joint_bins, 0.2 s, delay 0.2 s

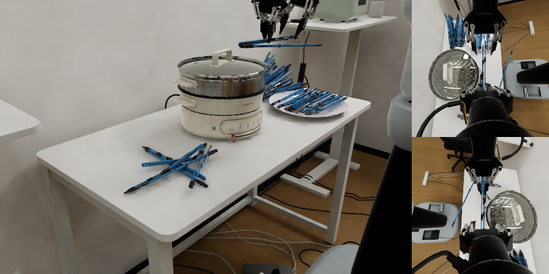R joints 71 52 -100 114 76 -39 -29, 419 -36 332, 16 33 -93, 99 -2 16, 50. L joints -86 -62 119 -116 -86 21 26, 421 73 326, 18 -29 -94, -98 -1 -18, 12. Camera -132 948 483, 61 -69 -40, -75 -66 0

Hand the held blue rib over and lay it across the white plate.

132 135 123 127 136 134 132 141 126 127 126 129 126 129 130 0
